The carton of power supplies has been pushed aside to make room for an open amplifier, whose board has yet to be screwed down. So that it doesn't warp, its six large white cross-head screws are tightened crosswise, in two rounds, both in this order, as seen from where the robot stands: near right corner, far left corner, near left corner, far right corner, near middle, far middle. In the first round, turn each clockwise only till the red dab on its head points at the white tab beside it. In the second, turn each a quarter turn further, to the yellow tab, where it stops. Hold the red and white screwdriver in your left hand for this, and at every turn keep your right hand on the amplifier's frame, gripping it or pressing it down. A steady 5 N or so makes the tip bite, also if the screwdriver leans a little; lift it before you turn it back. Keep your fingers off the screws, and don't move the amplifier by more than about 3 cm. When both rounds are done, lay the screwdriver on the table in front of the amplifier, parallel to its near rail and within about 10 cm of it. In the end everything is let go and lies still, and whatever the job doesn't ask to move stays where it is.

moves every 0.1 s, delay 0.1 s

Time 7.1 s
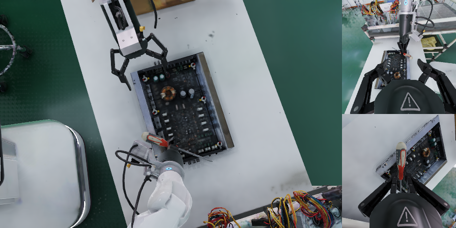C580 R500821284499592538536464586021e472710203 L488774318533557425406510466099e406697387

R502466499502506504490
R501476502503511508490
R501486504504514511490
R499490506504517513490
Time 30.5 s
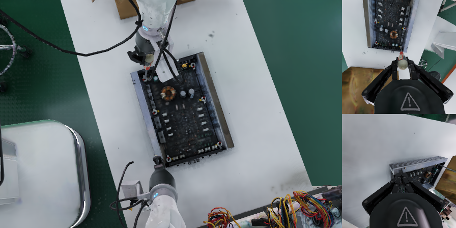C580 R493828272495591541475459588000e469709191 L485789341491599496412490454028e456665371

R499503499 L499502500
R499503499 L499503501
R498503498 L499503501
R498503498 L499504501
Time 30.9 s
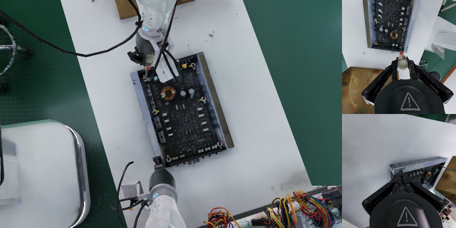C580 R493828272495591541475459588000e469709191 L485790341491599496412490454028e456665371

R499503498 L499504501
R499503498 L497504501
R499503499 L495505500
R499503499 L496504501500508500490
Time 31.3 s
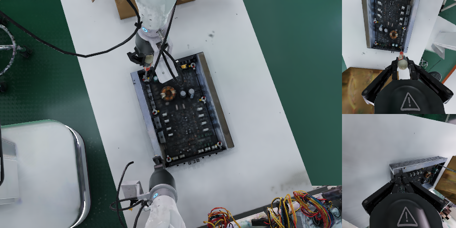C580 R493828272495591541475459588000e469709191 L485791341491600496412490454028e456666371

R499503498 L497503501499516500490
R499503498 L497503501498530500490
R499503498 L497503501497541500490
R499503498 L497503501496546499490
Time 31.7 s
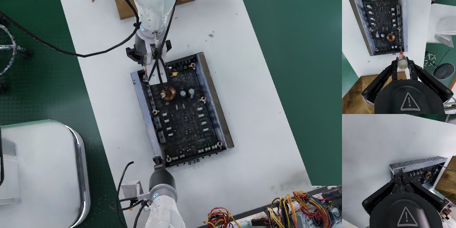C580 R493828272495591541475459588000e469709191 L485791340491600496401491495028e456666371

R499503499 L497503501496548499490
R499503499 L497503501496547499490
R499503498 L497503501496548499490
R499503498 L497504501496547499490
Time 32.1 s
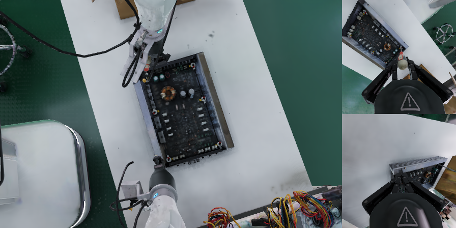C580 R493828272495591541475459588000e469709191 L484791340491599496423495563028e456667371

R499503498 L497504501496545499490
R499503498 L497503501497532500490
R499503499 L497503501498520500490
R499503499 L499501500499510500490
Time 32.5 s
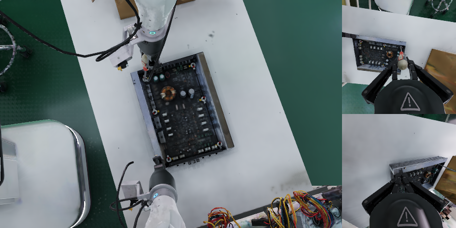C580 R493828272495591541475459588000e469709191 L485791340491599496462500593028e456667371

R499503498 L501499500
R499503498 L502489500500496500490
R499503498 L503479499500491500490
R499503498 L509474493500479498490
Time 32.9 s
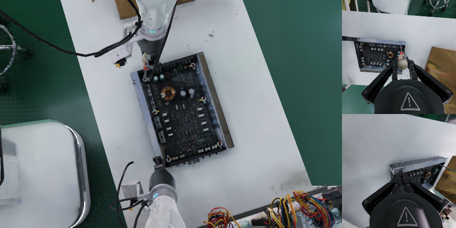C580 R493828272495591541475459588000e469709191 L485789340491599496460500592028e456666371

R499503499 L514475488500469497490
R499503499 L523482476499462497490
R499503498 L531490468498456496490
R499503498 L536495461496455496490
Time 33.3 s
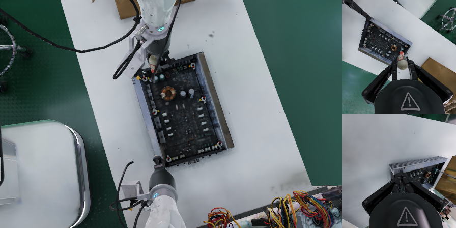C580 R493828272495591541475459588000e469709191 L492781334497600493420502561028e456661371

R499503498 L537497461495455497490
R499502499 L538500461494454498490
R500501499 L538502460493455499490
R500501500 L537505461492455500490
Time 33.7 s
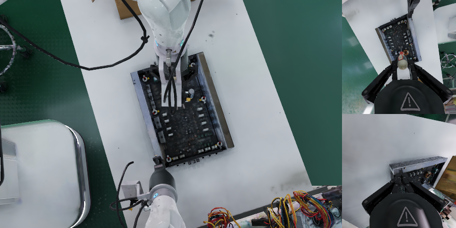C580 R493828272495591541475459588000e469709191 L507780318508599487400507495028e461661364

R500500500 L537506461491455500490
L535507461490456500490
L534508463490458501490
L526507472492470501490e508515482
